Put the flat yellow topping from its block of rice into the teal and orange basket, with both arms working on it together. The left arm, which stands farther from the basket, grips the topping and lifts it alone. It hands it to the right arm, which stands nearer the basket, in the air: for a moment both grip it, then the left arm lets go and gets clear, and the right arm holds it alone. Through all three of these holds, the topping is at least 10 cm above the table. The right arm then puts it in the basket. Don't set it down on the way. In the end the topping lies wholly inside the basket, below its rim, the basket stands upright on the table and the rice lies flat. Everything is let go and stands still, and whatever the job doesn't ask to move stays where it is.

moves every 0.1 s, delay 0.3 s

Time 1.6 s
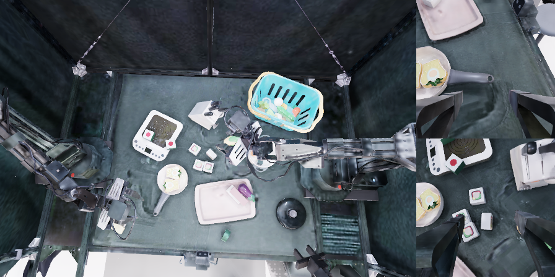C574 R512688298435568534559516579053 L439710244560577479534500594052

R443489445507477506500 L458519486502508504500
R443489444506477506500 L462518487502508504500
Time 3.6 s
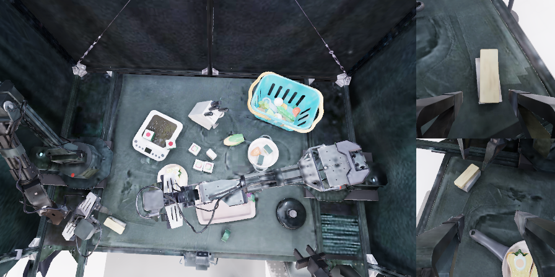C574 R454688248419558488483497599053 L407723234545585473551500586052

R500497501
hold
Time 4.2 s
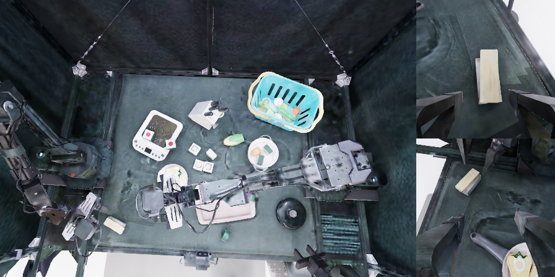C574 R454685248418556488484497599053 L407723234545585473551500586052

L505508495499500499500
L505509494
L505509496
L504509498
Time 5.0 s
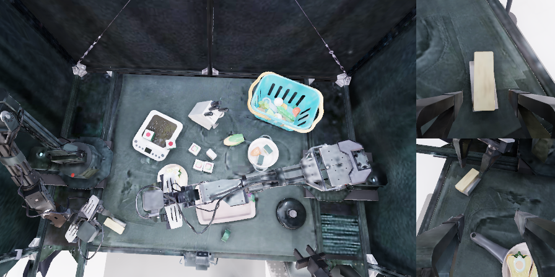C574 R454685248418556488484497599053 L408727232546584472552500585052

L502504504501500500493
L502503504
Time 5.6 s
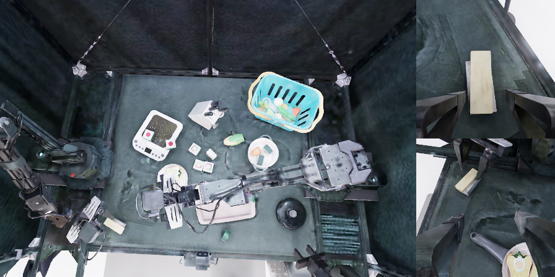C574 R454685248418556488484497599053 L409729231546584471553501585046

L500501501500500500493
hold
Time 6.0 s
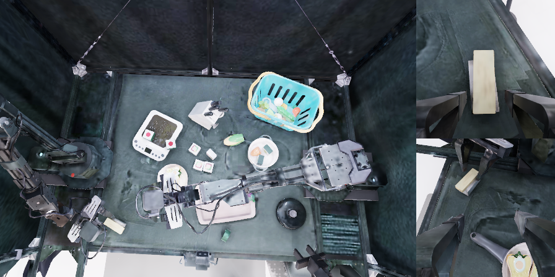C574 R454685248418556488484497599053 L409729232546584471552500585042

hold
L500500500500500500460
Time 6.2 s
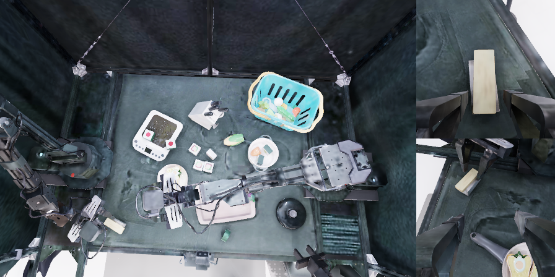C574 R454685248418556488484497599053 L409729232546584471552500585040

L500500500500500500460
L500500500500500500474
L500500500500499501474
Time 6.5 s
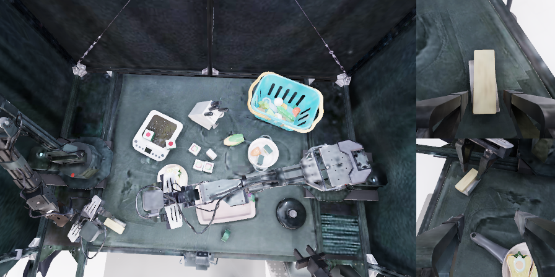C574 R454685248418556488484497599053 L409729232546584471552500585033

L500500500500500500474
hold
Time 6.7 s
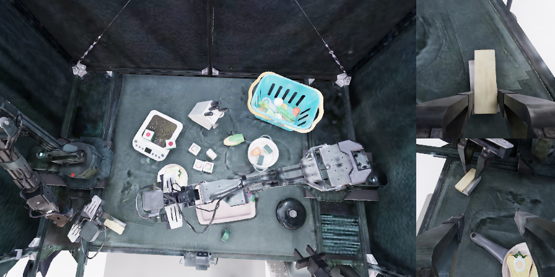C574 R454685248418556488484497599053 L409729232546584471552500585026

hold
hold
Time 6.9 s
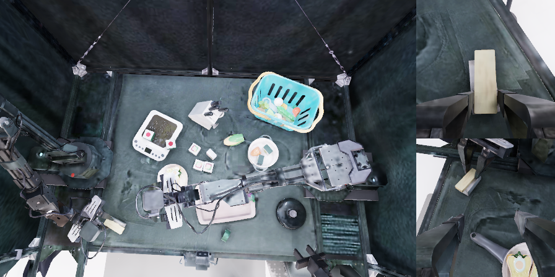C574 R454685248418556488484497599053 L409729232546584471552500585026

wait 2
L500494501
L500486500
L502472501500498500490
L505460499499496500490
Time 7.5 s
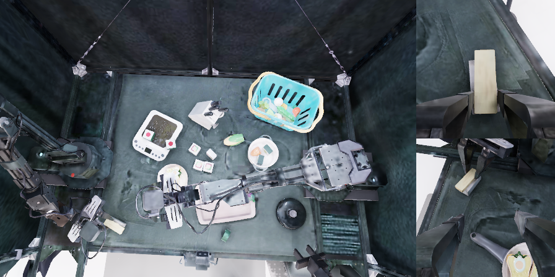C574 R454685248418556488484497599053 L409729232546584471552500585026

L516453503498487500490
L525451509497479500490
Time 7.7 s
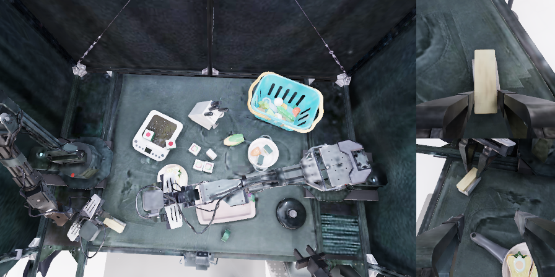C574 R454685248418556488484497599053 L409728233546585473552499585026

L532455514498473500490
L534458515498473500490
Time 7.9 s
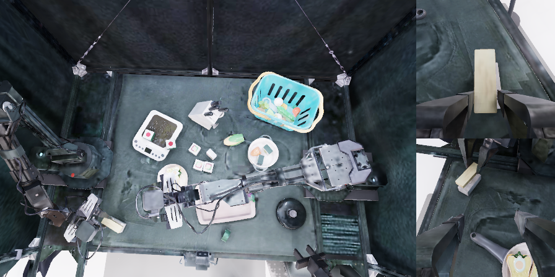C574 R454685248418556488484497599053 L409723233546585474552498586026

L534460514498473500490
L535460514498474499490
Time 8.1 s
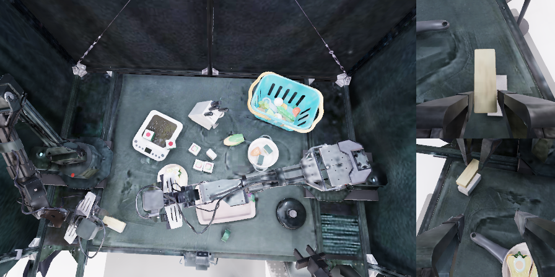C574 R454685248418556488484497599053 L414713236550585481537499593026

L531465512499477499490
L527470510499481499490
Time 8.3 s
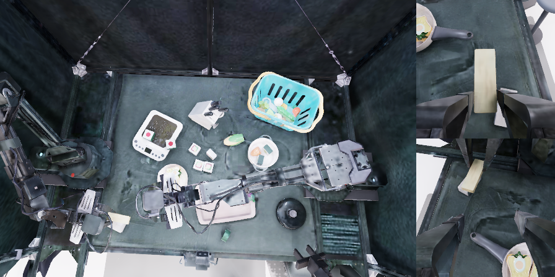C574 R454685248418556488484497599053 L420707238552585490520499598026

L520477506499486499490
L515482503498490499490
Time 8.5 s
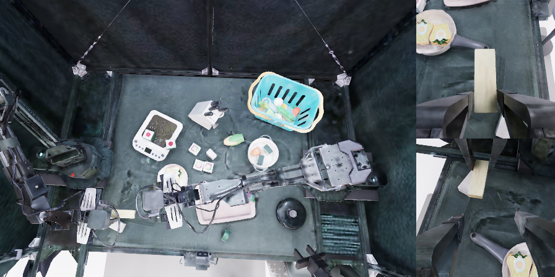C574 R454685248418556488484497599053 L425701241553585498505499600026

L509488499498495499490
L506492498498497499490
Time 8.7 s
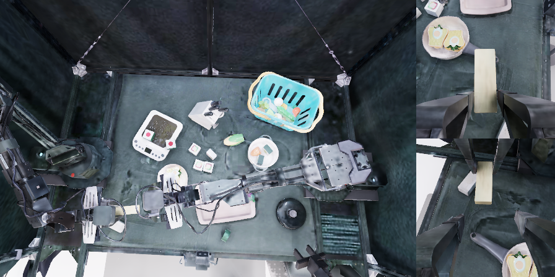C574 R454685248418556488484497599053 L429697243553585505493498600026

L503493496
L503493496
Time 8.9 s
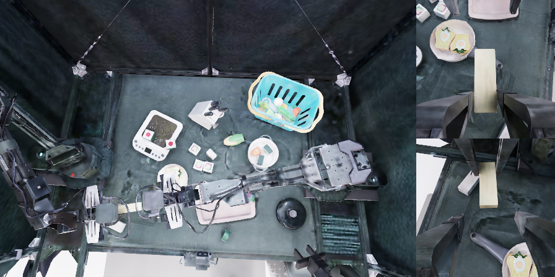C574 R454685248418556488484497599053 L431695243553585508488498599026

L503494496
L503495496
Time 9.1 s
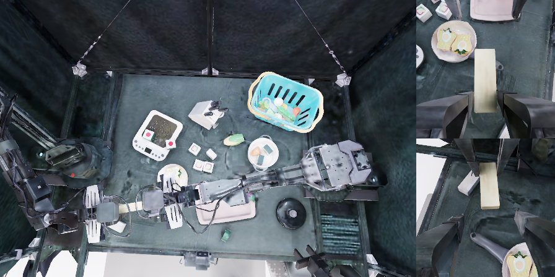C574 R454685248418556488484497599053 L431695244553585508487499599026

L503496497
L502498499
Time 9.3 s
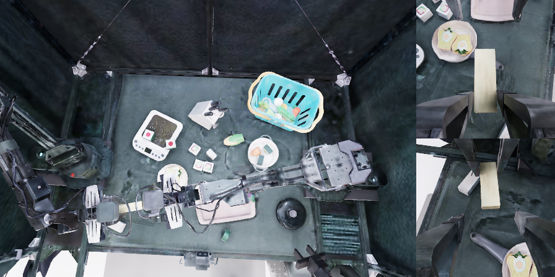C574 R454685248418556488484497599053 L431694244553585508486499599026

hold
hold
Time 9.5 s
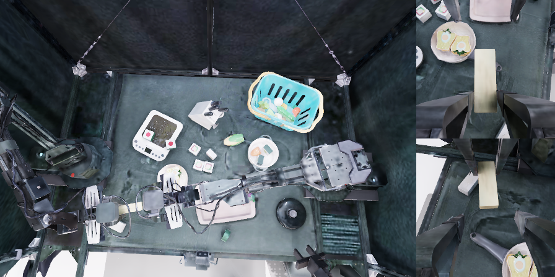C574 R454685248418556488484497599053 L432694243553584508486500599026

hold
hold
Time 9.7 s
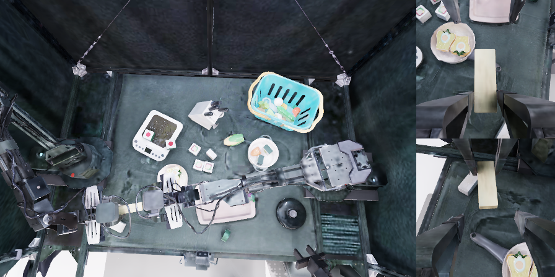C574 R454685248418556488484497599053 L432694243553584508486500599026

R493507498500499497500
R486514497501499494500
R480522497501500494500
R478527498501500494500
R480525498501500496500
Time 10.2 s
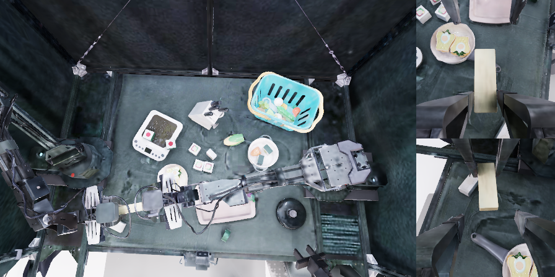C574 R453685247419557487483497599053 L432693243553584508486500599026

R482521499
R489515501501500499493
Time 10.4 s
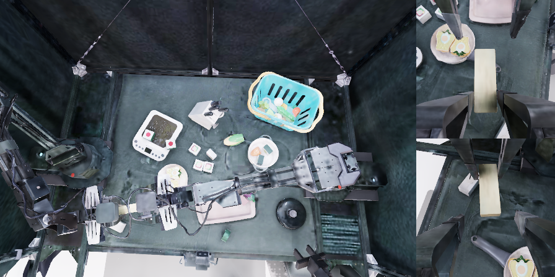C574 R450688246421560488483498598053 L432693243553584508486500599026

R494509502501500499493
R497507502
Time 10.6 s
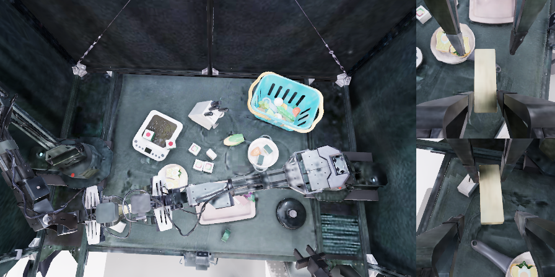C574 R447690246422561488483498598053 L432693243553584508486500599026

R497506502
R498507503
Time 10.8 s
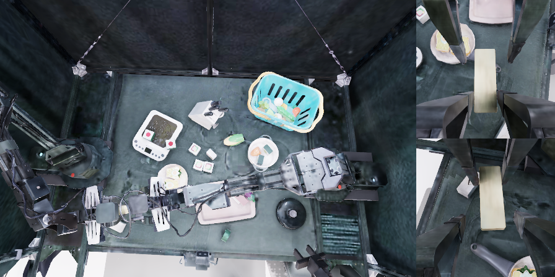C574 R445692245422561488483498598051 L432693243553584508486500599026

R498507502
R498505503500500499493
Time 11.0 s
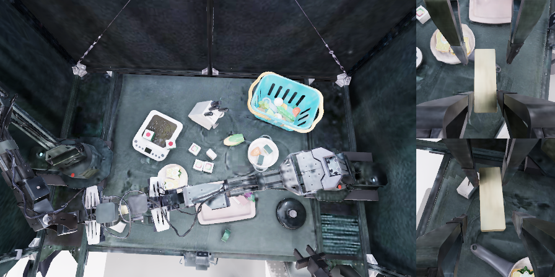C574 R445692245422561488482498598047 L432693243553584507486500599026

R499504502500500499493
hold
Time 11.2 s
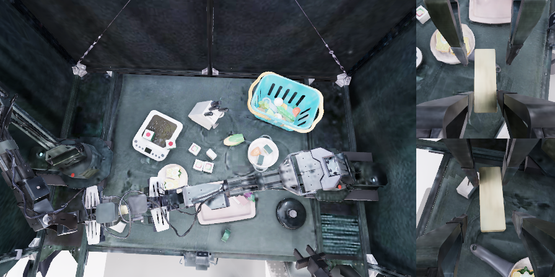C574 R445693245422561488482497598047 L432693243553584507486500599026

R500501503
R500500502
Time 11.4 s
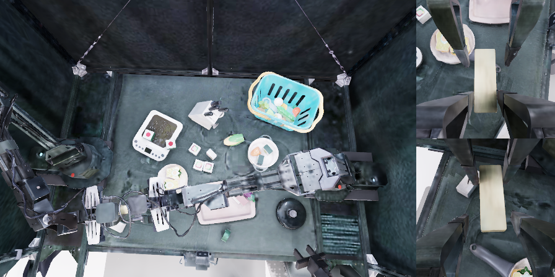C574 R445694245422562488482497598043 L432693243553584507486500599026

hold
R500500502500501500460
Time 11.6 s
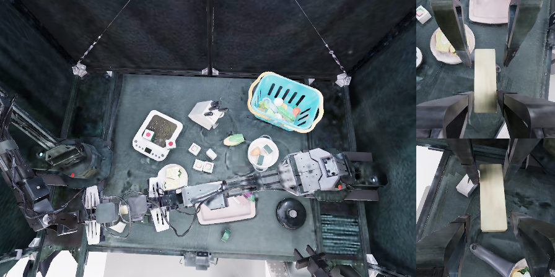C574 R445694245423562487482497598040 L432693243553584507486500599026

R500500501500500500460
R500500499500500500474
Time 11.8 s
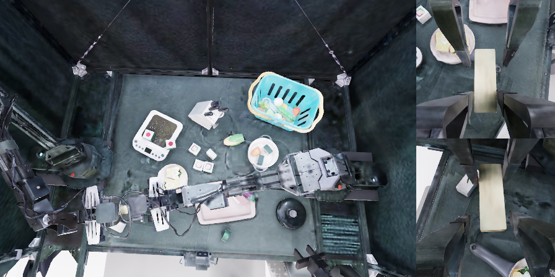C574 R444694246423562488482497598040 L432693243553584507486500599026

R500500499500500500475
R500500499500500500475
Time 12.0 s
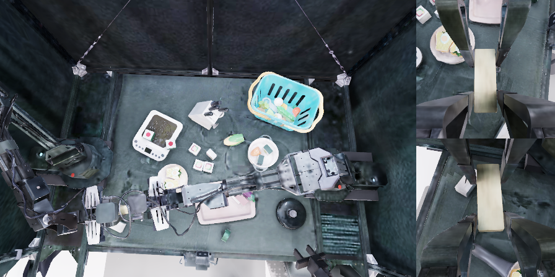C574 R444694246423562488482497598026 L432693243553584507486500599026

R500500499500500500475
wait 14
L500500500500500500514
L500500499500501500511
L500500499500500500508
hold
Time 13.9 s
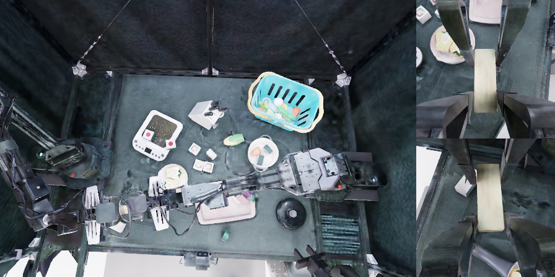C574 R444694246423562488482497598026 L432693243553584507486500599027

hold
hold
